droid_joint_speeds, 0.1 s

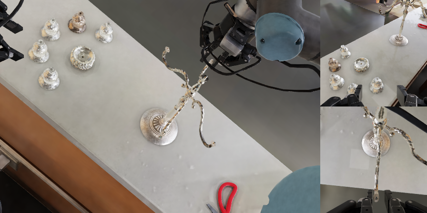R joints 89 -78 97 -109 -90 19, 560 -299 187, 0 0 -100, 35 94 0, 24. L joints 53 -83 133 -180 -112 -155, 447 122 161, 24 -67 -71, -94 -34 0, 63. Camera 0 -1 847, 50 -25 -83, 15 -92 36

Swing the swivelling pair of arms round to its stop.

[0.08, 0.04, -0.05, 0.00, 0.00, -0.30, 0.72, 0.00, 0.00, 0.00, 0.00, 0.00, 0.00, 0.29]
